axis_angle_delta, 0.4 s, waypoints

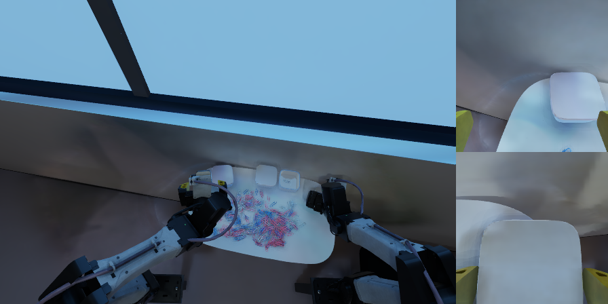R 298 -293 15, 55 -18 -81, -29 -96 2, 79. L 302 146 140, 86 9 -51, 10 -99 -1, 93. Camera 27 55 898, 46 2 -89, 2 -100 -1

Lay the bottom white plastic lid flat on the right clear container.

right position: 0.9 0.2 2.9; rotation: 0.25 -0.97 0.02 2.1; gripper: 7.6
left position: 0.0 0.0 0.0; rotation: -0.67 0.02 -0.74 0.1; gripper: 9.4
